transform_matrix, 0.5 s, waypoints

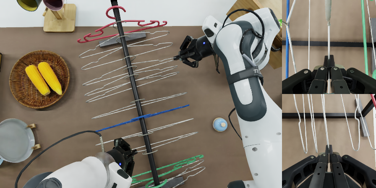R 733 -149 157, -4 65 -76, 99 15 8, 4. L 366 34 206, 10 -42 -90, -97 -24 0, 3. Camera 467 2 874, 16 0 -99, -2 -100 0
right matrix: -0.167 0.985 -0.036 0.733 0.749 0.150 0.645 -0.149 0.641 0.081 -0.763 0.157; gripper: 0.004
left matrix: 0.217 -0.971 0.100 0.366 -0.874 -0.239 -0.423 0.034 0.435 0.005 -0.900 0.206; gripper: 0.003

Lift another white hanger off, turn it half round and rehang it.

right matrix: -0.169 0.985 -0.035 0.734 0.748 0.152 0.646 -0.148 0.642 0.083 -0.762 0.159; gripper: 0.000
left matrix: 0.219 -0.971 0.100 0.366 -0.873 -0.240 -0.423 0.035 0.435 0.005 -0.900 0.208; gripper: 0.002
